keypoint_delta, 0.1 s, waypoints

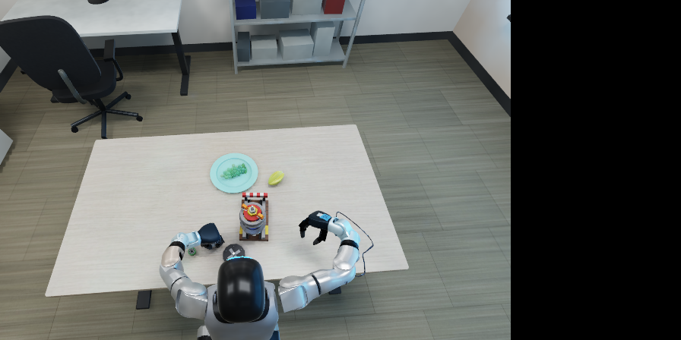R 198 1065 398, -47 57 -67, -81 1 59, 39, tips -56 58 113, -53 104 120, -62 49 36. L -195 1206 422, 0 100 -2, 97 0 23, 13, tips 0 71 122, 0 93 128, 42 42 54. Camera 1215, -1 83 56, 100 1 0

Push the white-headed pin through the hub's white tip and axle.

R500500500504499497496499502t500502500i500500500m500500500 L500504504482499499508499503i500500500m500500500
